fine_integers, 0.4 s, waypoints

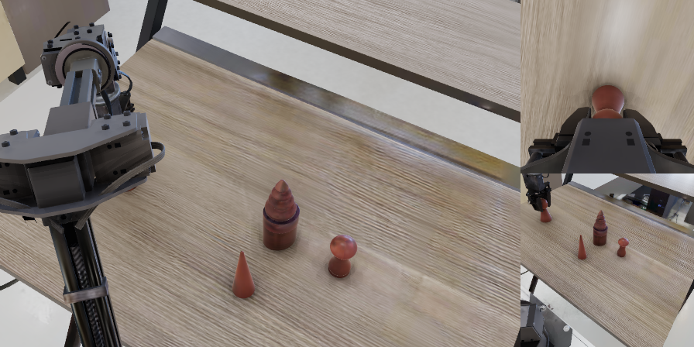R 294 269 53, -2 0 -100, 98 22 -2, 29. Camera -27 -108 585, 55 31 -78, 49 -87 0
29448,26910,5303,-19529,-24428,187,2914

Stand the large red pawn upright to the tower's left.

29633,27067,9413,-19445,-24579,-89,2251
